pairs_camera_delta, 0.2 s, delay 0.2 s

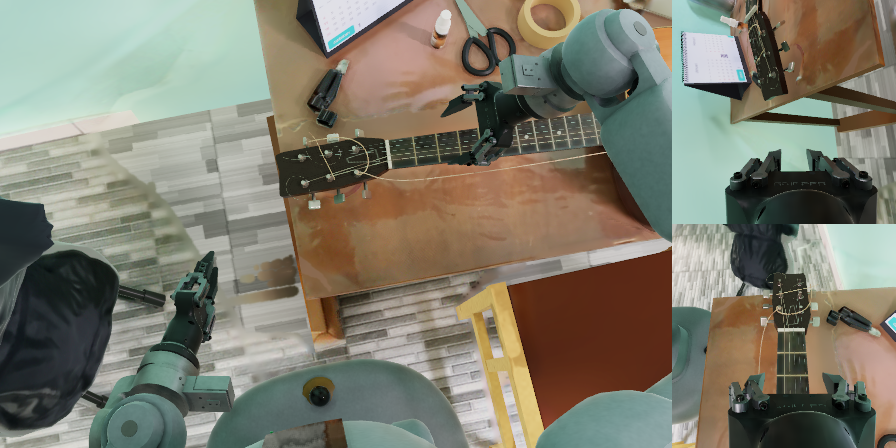R 162 -123 1134, -50 23 83, -11 -97 20, 70. L -178 59 1132, 16 -65 74, 7 76 65, 31. Camera 1245, 0 -20 -98

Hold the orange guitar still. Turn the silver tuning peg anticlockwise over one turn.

R: position x=+1 y=-2 z=+0 rotation rx=+0.0 ry=+0.2 rz=+0.1 grip=-1 | L: position x=+46 y=-20 z=+24 rotation rx=+12.9 ry=-1.6 rz=+9.8 grip=+1
